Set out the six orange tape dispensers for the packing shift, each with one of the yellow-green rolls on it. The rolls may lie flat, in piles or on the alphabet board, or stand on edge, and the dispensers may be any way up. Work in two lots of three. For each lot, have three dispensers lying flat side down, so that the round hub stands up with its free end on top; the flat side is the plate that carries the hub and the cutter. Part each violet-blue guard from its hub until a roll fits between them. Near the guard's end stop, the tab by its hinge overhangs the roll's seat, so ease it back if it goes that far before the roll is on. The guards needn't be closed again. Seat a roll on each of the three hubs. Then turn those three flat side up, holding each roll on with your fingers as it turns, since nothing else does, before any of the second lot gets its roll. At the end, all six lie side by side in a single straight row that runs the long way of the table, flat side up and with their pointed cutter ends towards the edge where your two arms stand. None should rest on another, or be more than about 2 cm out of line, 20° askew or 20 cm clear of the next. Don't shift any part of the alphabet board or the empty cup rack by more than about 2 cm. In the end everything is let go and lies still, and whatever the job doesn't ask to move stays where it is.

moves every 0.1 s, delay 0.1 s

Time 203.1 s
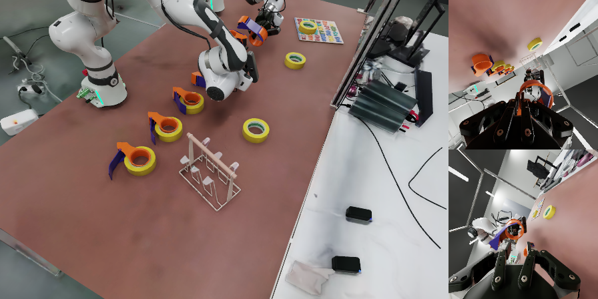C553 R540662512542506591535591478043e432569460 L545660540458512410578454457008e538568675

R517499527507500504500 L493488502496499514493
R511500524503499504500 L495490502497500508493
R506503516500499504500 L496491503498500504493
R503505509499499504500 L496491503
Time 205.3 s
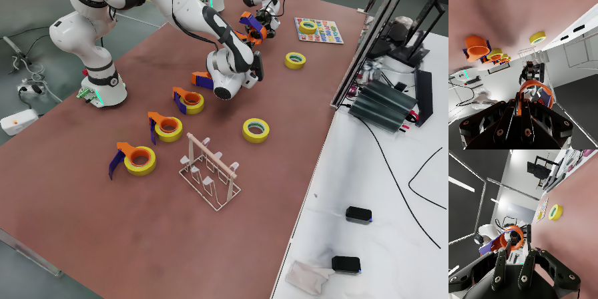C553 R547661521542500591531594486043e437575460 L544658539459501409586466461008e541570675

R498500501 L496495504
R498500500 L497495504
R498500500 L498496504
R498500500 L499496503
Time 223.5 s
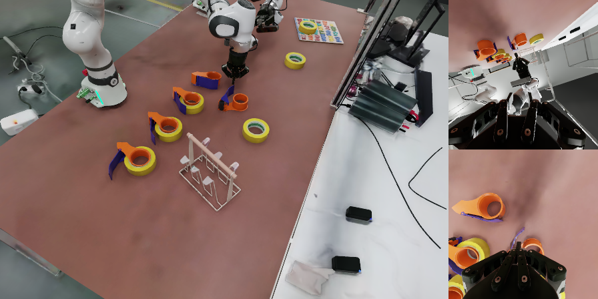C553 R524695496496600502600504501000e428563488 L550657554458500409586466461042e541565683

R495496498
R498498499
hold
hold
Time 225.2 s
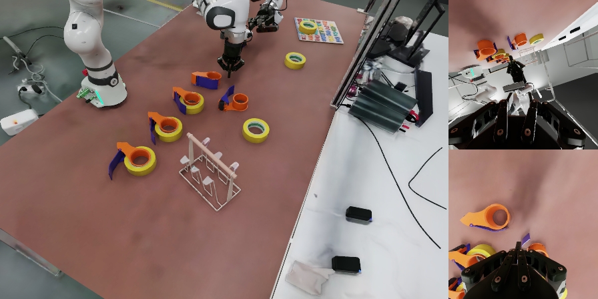C553 R519692508496600494600504498008e424560491 L550657554458500409586466461042e541565683

R479491556491503503516
R488500535493503503524
R496510518495502502512
R502516504497501502511
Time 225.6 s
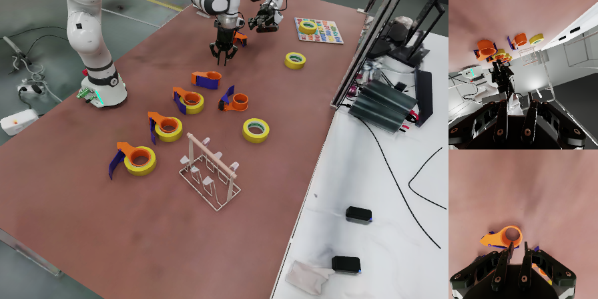C553 R510690526494599486600505495035e422560497 L550657554458500409586466461042e541565683

R504520498498501502500
R505519498
R506516499
R507512500
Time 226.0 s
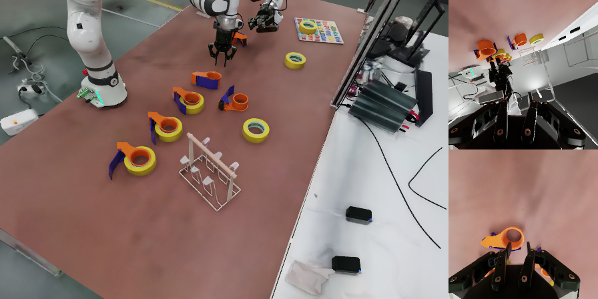C553 R509693526493599484600506494042e423560498 L550657554458500409586466461042e541565683

R508509501
R508509501
R508509501
R508508501
R508509501
R508509501
R508509501
R508508501
R508509501
R508508501
R508507501
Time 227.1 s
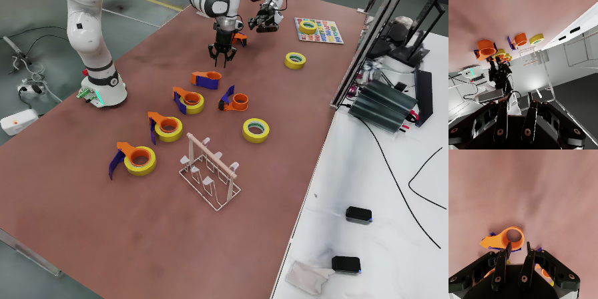C553 R509694525493598484600506493042e423561498 L550657554458500409586466461042e541565683

R508506502
R508506502
R508505502
R507504502
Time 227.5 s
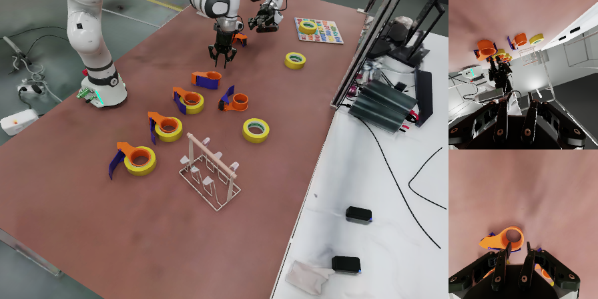C553 R509694525493598484600506493042e424561499 L550657554458500409586466461042e541565683

R507504502
R506503502
R506503502
R506503502
R506503502
R506503502
R505503502
R503503502
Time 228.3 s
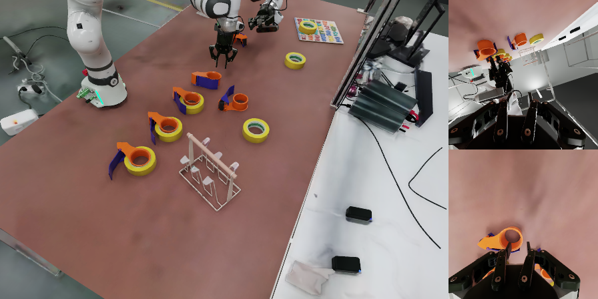C553 R510695525493598484600506493042e425562499 L550657554458500409586466461042e541565683

R501502502
hold
hold
R499498499
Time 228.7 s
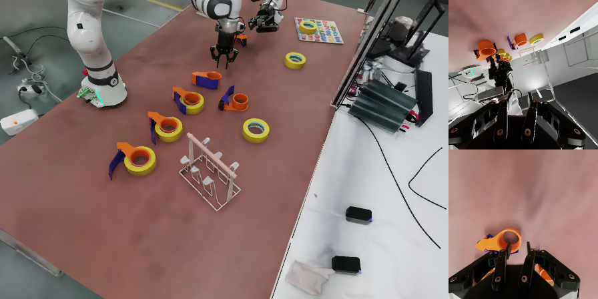C553 R511696526493598484600506493042e426563500 L550657554458500409586466461042e541565683

R498498498
R498498498
R498498498
R498498499
R497507497 L501501504498500495500
R495516495 L501501507496500490500
R494526492499500500500 L504503517490500477500
R494533491498500500500 L504504526484500465500
R493535491 L505505538479501453500
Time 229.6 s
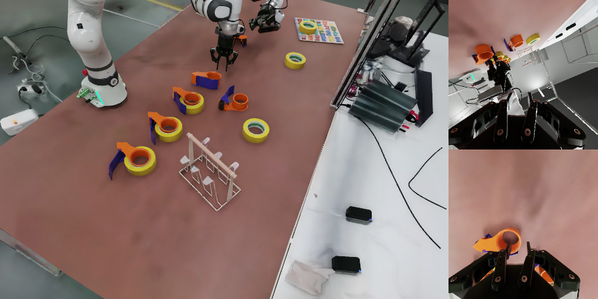C553 R511700525492598483600507494042e428564500 L551657555459501409581454463042e541564683

R493533492 L504505546475501446500
R493525495499501499500 L505504551473501442500
R493517496 L505502553472501440500
R494509498 L505502553471501440500
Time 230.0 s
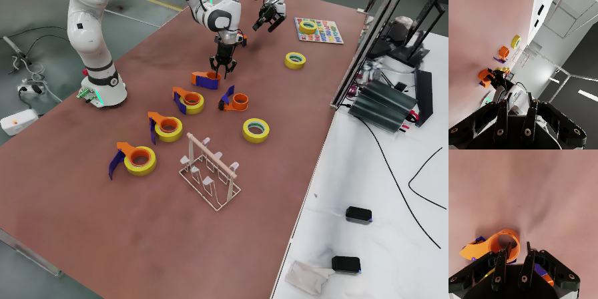C553 R510709522491598481600508494042e432568501 L555660566459502409543412479042e540563686

R495503499 L504501552471502440500
R496500499501501498460 L502501544474501447500
R496499499501501498460 L500500537477501454500
R495499499501501498460 L493498517484501467500
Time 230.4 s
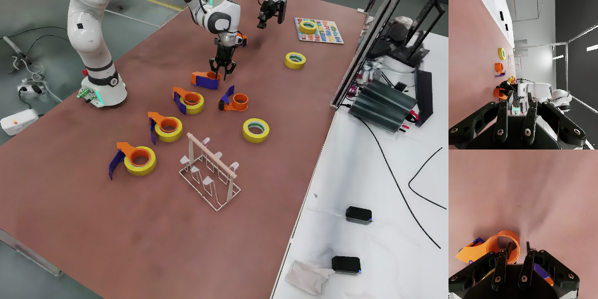C553 R510711522491598480600507494031e433569502 L558662579459501409485401505042e540561689

R495499498501501498477 L486497500489501478500
R495499499501501498491 L483496490493502488500
R494499499501501498492 L483497486495501493500
R494492499501501498492 L489498489497500495500
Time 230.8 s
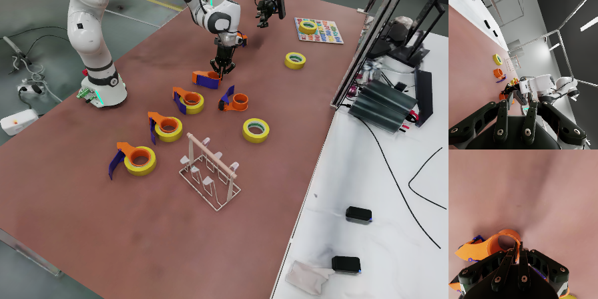C553 R510711522492598480600507494008e433569502 L556662580458501409465408515042e540560690

R494485499 L496499492498498496500
R495464499501502498492 L501500495498497497500
R495445499501503498492 L502499497498497497500
R496435504506512495492 L502499497498497498500
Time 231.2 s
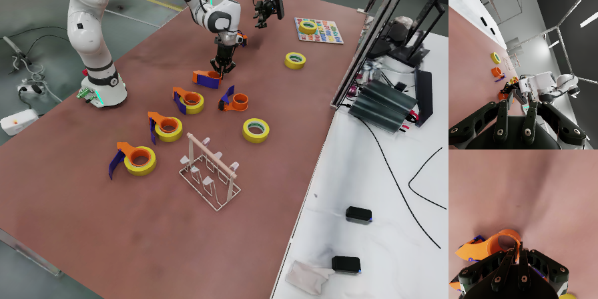C553 R511709522492598480600506494008e431568501 L553661578456501410464408516042e539560689

R497433510511520492492 L502499497498497498500
R499444520521535489492 L502499497498497498500
R499457525529547487492 L502499497498497498500
R502467528536556489492 L502499497498497498500
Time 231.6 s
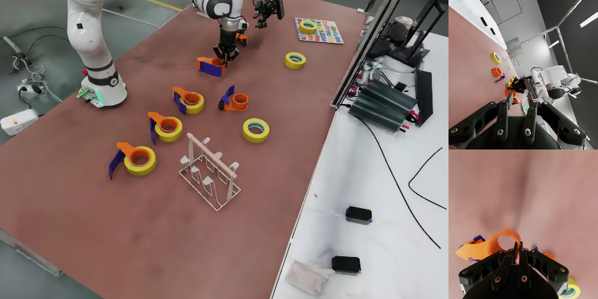C553 R516692527499600492596499472008e424561498 L553661578456501410464408516042e539560689

R503471527539560492492 L501500498498498498500
R505471527542561498492
R506470525541558502492
R502474516531543503492
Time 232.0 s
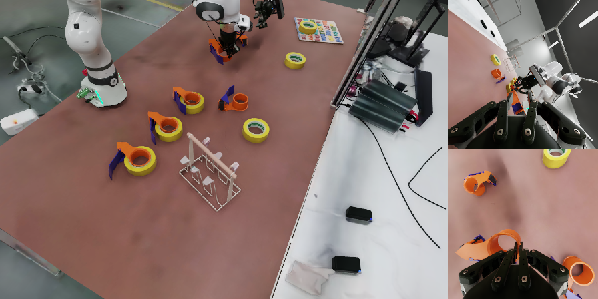C553 R521685538513594530564516425008e419558494 L554661577457501410462409517042e539560689

R504473516533541507492
R505472519537541510492
R504475514530532508492
R507474515534532513492
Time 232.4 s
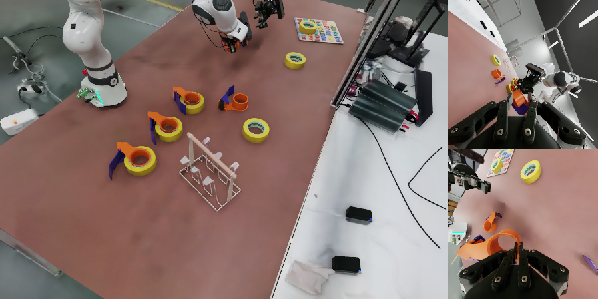C553 R525679546524581554525549416008e419557491 L554661577458501409462409517042e539560689

R510471520542535519492
R515468526551537525492
R522467527555536529492
R526470527557531534492
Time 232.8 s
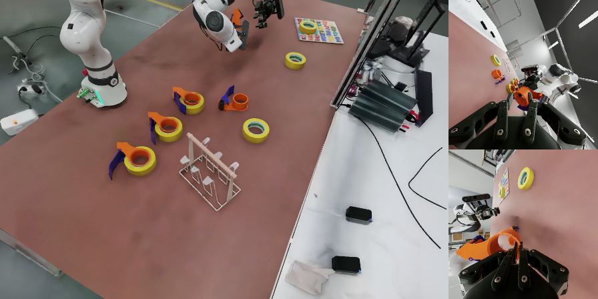C553 R527672553532558575486581443008e421558488 L554661578458500409462409517042e539560689

R529472528559527537492
R529475527556520537492
R528477525553515536492
R524482518541510528492
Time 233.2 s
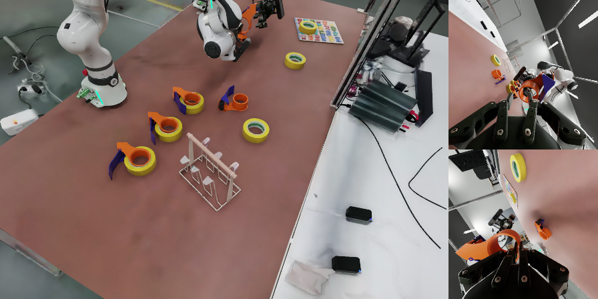C553 R532664563537522590446584502008e429563484 L554661578458500409462409517042e539560689

R521485512531507521492
R517487505518506512492
R513487500510505507492
R510487498506505503492
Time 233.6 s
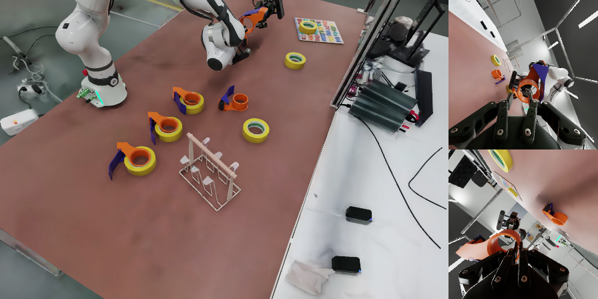C553 R535662567538503592431567526008e438570481 L554661578458500409462409517042e539560689

R507487497504505502492
R506489496504505501492
R505490496503504501492
R505490495503504501492
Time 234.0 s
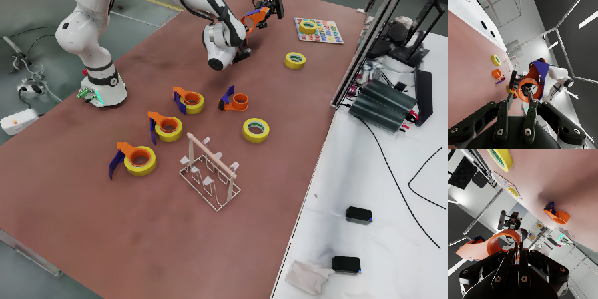C553 R536662568538502592430566527008e438571481 L554661578458500409462409517042e540560689

R505491495503504501492
R505491495503504501492
R504491496503504502492
R504491496503504502492
R504491496503504501492
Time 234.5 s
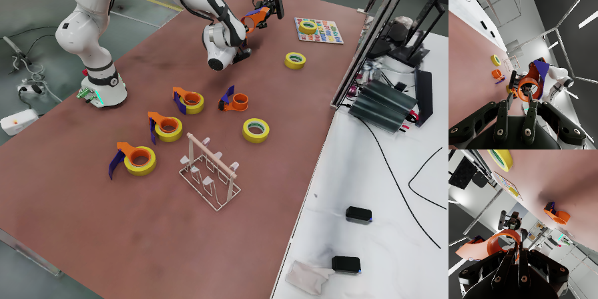C553 R537662568538502592430566528008e438571481 L554661578458500409462409517042e540560689

R504491496503504501492
R504491496503504501492
R504491496503504501492
R504491496503504501492
R504491496503504501492
R503492496502504501492
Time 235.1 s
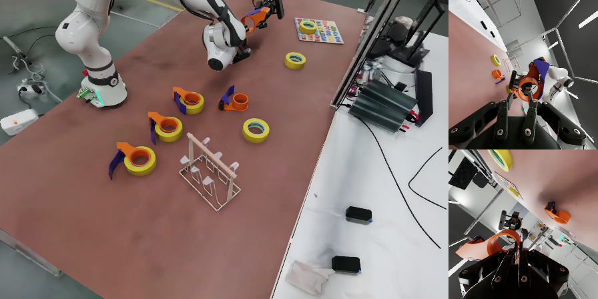C553 R537661568539501592430565529008e438571480 L554661578458500409462409517042e540560689

R501495497501503501492
R498498498
R497500498
R496500499
